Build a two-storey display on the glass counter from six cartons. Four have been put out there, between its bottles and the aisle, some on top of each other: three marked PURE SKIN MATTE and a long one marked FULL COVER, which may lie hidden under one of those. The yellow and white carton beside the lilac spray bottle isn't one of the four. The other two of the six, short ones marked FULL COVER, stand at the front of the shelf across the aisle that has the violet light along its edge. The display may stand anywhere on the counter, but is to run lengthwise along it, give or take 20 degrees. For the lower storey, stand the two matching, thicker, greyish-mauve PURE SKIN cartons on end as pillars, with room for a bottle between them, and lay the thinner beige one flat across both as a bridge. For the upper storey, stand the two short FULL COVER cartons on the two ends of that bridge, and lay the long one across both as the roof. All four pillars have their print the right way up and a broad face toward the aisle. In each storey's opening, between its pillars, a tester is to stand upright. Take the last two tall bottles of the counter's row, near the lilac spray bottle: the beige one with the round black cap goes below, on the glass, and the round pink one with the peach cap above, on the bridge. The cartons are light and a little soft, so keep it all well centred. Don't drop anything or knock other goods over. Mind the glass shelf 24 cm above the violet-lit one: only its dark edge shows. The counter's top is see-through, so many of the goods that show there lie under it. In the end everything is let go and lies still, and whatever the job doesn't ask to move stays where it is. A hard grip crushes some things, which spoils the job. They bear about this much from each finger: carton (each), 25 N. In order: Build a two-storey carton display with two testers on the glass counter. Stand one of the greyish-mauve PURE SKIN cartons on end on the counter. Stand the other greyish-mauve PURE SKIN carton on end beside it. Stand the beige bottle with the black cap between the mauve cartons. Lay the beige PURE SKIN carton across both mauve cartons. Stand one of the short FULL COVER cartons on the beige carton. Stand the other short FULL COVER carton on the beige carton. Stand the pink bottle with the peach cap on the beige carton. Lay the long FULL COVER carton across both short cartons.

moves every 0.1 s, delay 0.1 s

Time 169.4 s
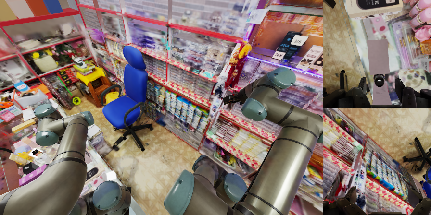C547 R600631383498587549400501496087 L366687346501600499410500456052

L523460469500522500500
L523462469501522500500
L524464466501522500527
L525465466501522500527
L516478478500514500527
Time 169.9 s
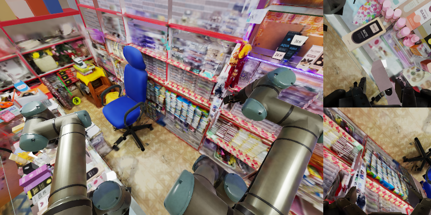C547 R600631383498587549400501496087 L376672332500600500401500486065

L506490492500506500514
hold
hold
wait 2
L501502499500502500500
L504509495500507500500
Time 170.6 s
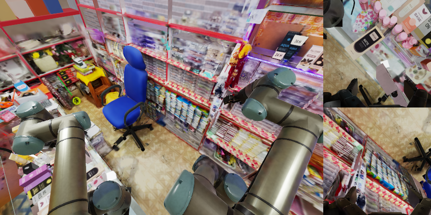C547 R600631383498587549400501496087 L378669330500600500400500492079

L509518490500514500500
L513527485500521500500
L515535481500526500500
L516541478500530500500
L517544477501532500500
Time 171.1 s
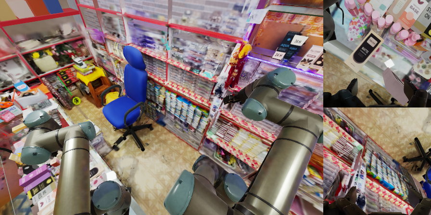C547 R600631383498587549400501496087 L384684322500600499405501530079

L517545477501533500500
L516545477501532500500
L514543478500530500500
L512537481500525500500
L509529486500520500500
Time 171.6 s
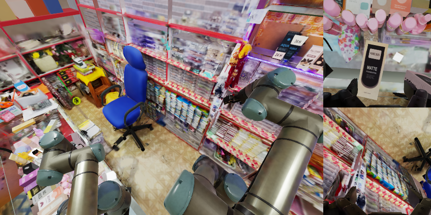C547 R600631383498587549400501496087 L390701313500600500426500567079

L506518491500512500500
L502508496500506500500
L501502499
hold
hold
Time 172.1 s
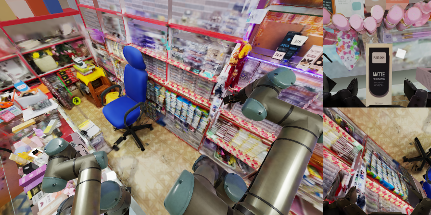C547 R600631383498587549400501496087 L392706311500600500434500575079

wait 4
L500506499
L500512499
L500516499
L500516499
L500516499
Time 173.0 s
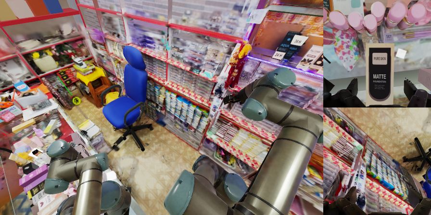C547 R600631383498587549400501496087 L392711311500600500434500575079

L500517499
L500517500
L500517500
L500513500
L500510499
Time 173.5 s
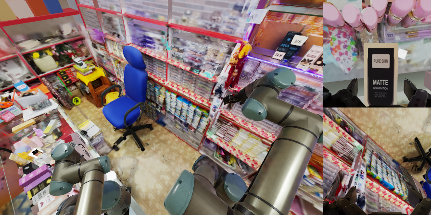C547 R600631383498587549400501496087 L392718311500600500434500575079

L500506500
L500505500
L500503500
L500503499
L500502500500499500477
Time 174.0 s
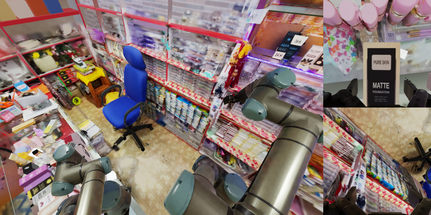C547 R600631383498587549400501496087 L392720311500600500434500575079

L500501500500499500477
L500500500500499500478
L500500499500500500493
hold
hold
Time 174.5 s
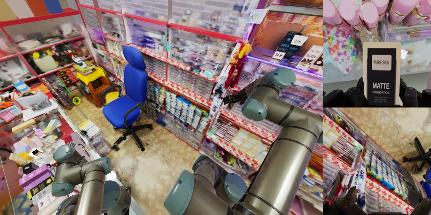C547 R600631383498587549400501496087 L392720311500600500433500575057

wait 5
L500492500
L500484500
L499468502500496500500
L499460503500492500500
L494450509500489500500
L490448515501489500500
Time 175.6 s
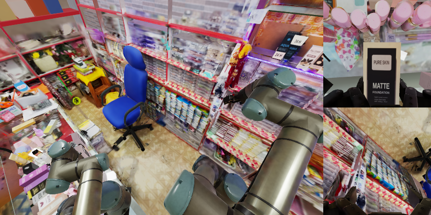C547 R600631383498587549400501496087 L392707311500600499428501569057

L485447521500489500500
L484450524500489500500
L489469516500493500500
L495487507
hold
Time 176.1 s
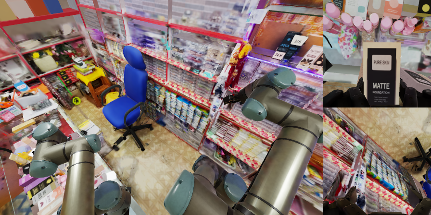C547 R600631383498587549400501496087 L386689319500600500419500559057

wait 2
L499499502500499500500
L497498505500495500500
L494496510500489500500
L491494515500484501500
L489493519500479501500
L486492523500475500500
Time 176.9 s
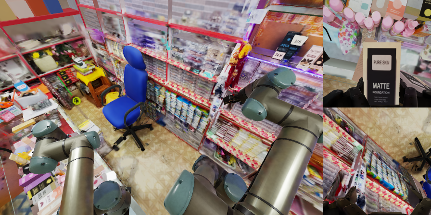C547 R600631383498587549400501496087 L384688323500600500410500544057

L483492526500472500500
L481494528500469500500
L480495530500468500500
L479497531500467500500
L478497531500467500500
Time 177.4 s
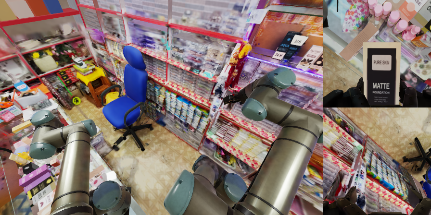C547 R600631383498587549400501496087 L374685337500600500400500491057

L478500530500468500500
L478501528500470500500
L480502526500472500500
L482502523500475500500
L484503519500480500500
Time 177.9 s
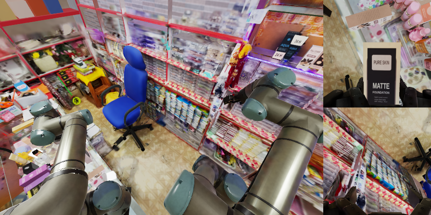C547 R600631383498587549400501496087 L366686348500600499413500451057

L488503515500485500500
L492502509500491500500
L497500505501496500500
L499499502
hold
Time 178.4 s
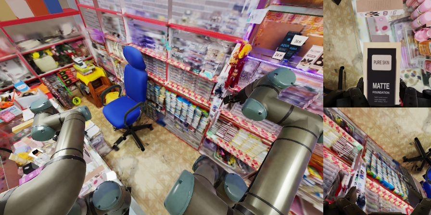C547 R600631383498587549400501496087 L362686352501600500420501440057

hold
hold
L500506500
L500511500
L500511500
L500509500
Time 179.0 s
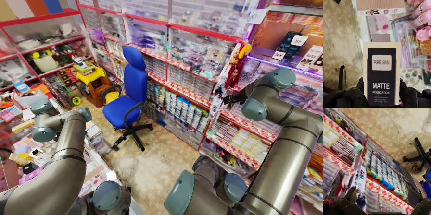C547 R600631383498587549400501496087 L362689352500600500420501440057

L500509500500499501500
L500510500
L500507500
L500505500
L500504500
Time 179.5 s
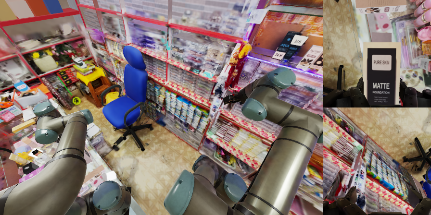C547 R600631383498587549400501496087 L362692352500600501421500439057

L500503500500501500518
L500502500500501500518
L500501500500500500517
L500501500500500500505
hold
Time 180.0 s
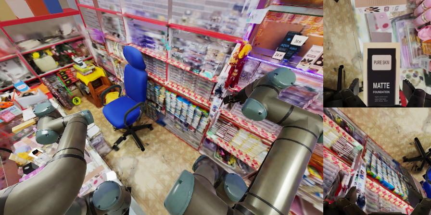C547 R600631383498587549400501496087 L362692352499600501421500439075

hold
hold
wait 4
L500492500
L500484500
L500476501500500500487
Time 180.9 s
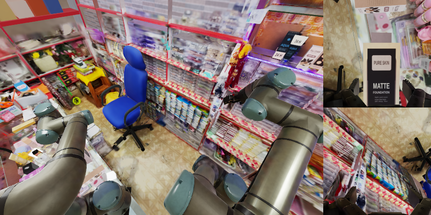C547 R600631383498587549400501496087 L362691352500600500420500440075

L500475501500500500487
L500483501500500500488
L500492500
hold
hold
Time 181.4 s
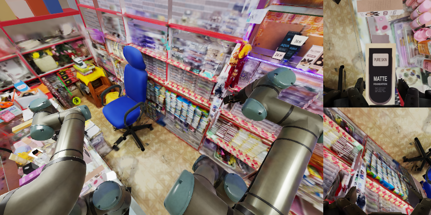C547 R600631383498587549400501496087 L362685352500600500420500440062

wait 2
L496498503
L486495510
L469491519
L452488527
L435488532
L421491534
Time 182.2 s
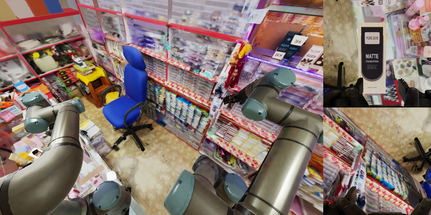C547 R600631383498587549400501496087 L347680361499600501420500440062

L408497531
L398504526
L393513518
L391521509
L395529499
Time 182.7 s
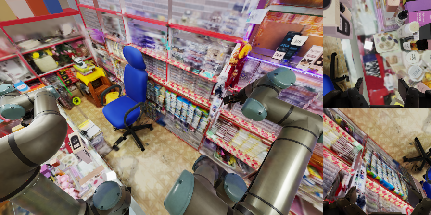C547 R600631383498587549400501496087 L296683371499600501420500440062

L402533490
L414534485
L428533482
L447528483
L468519487
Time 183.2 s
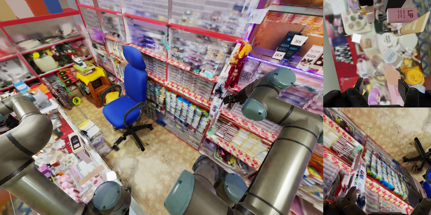C547 R600631383498587549400501496087 L263695365499600500420500440062

L487510494
L497504498
L500502500
L500502500
L500502500
L500503500
L500502500
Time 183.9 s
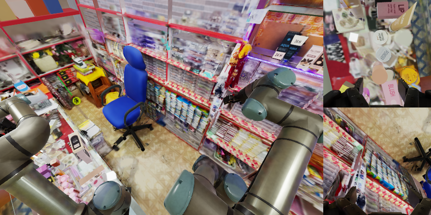C547 R600631383498587549400501496087 L260697363500600500420500440062

hold
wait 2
R505498503501501500500
R518491510503505498500
R539481520506510496500
R560471527509516494500
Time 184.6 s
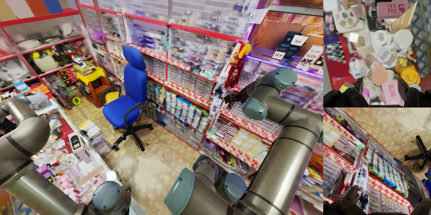C547 R609627387505585553400504504087 L260697363500600500420500440062

R578462531512520494500
R591455532514523493500
R603449529516525492500
R610446523518526491500
R613444515520526490500
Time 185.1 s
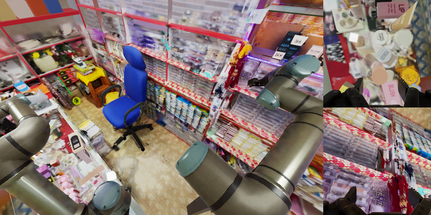C547 R648608400534570563408510538087 L260697363500600500420500440062

R610444507521525490500
R604447499520524490500
R595451491519521491500
R582457487517518492500
R568464485515514493500
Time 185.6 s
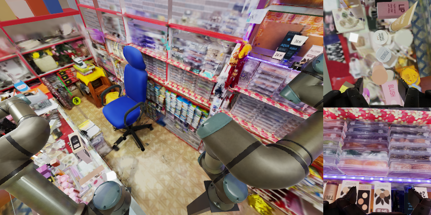C547 R697582399567540563431504572087 L260697363500600500420500440062

R550474487512511494500
R531484490507507496500
R513493496503503498500
R503498499
hold
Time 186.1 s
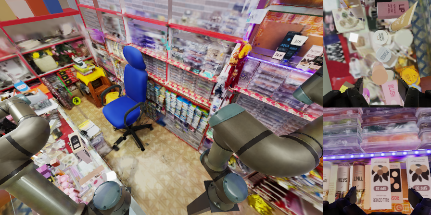C547 R708577396574531560437500577087 L260697363500600500420500440062

hold
hold
hold
R504501504500500500481
R508502508500501500481
R512502512499501500482
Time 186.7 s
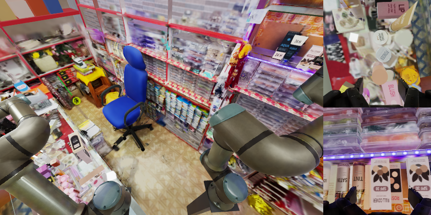C547 R709577397574531560437500578071 L260697363500600500420500440062

R511502512499502499500
R512502512
R512502511
R513501511500501500500
R512500510
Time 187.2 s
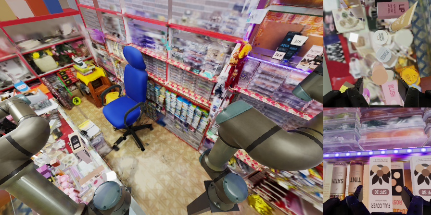C547 R714578402575531558438501579069 L260697363500600500420500440062

R512500510
R513500510499501499500
R512500510
R510499508
R507499506
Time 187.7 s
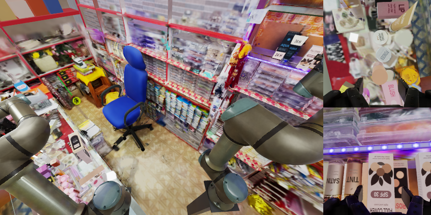C547 R720578406576531557440503580069 L260697363500600500420500440062

R505500504
R503501503
R503500502
R502500502500500500477
R501499501501500500477
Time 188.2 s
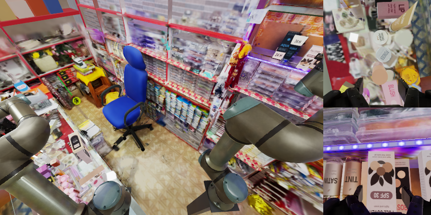C547 R721578408576531557440503580060 L260697363500600500420500440062

R500500501500500500477
R500500500500500501493
hold
hold
hold
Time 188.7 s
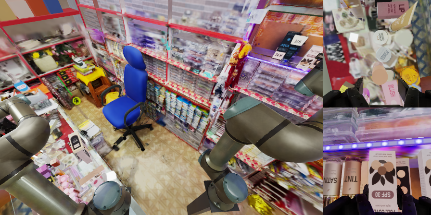C547 R721578408576531557440502580046 L260697363500600500420500440062

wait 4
R500492500
R500484500
R489476492
R478475483
R468473477
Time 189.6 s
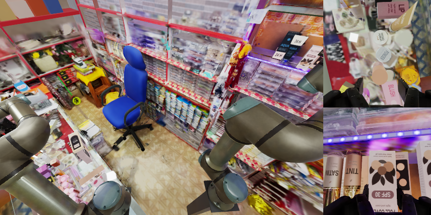C547 R718571405576532557440502580046 L260697363500600500420500440062

R468473477
R469474477
R469473476
R469473477
R469473477
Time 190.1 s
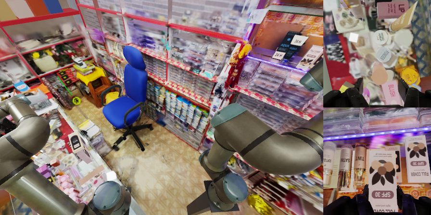C547 R703559394576532557440502580046 L260697363500600500420500440062

R480482485
R491491493
hold
hold
R492502506500497499500
R470508523499490500500
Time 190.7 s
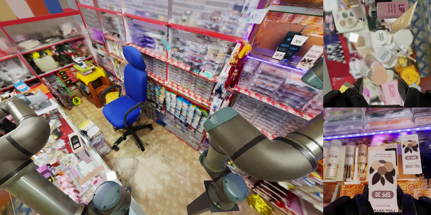C547 R699555391576531557439502579046 L260697363500600500420500440062

R436518544497479501500
R400526561495468502500
R367533566494459502500
R406522542496472501500
R389523535497469501500
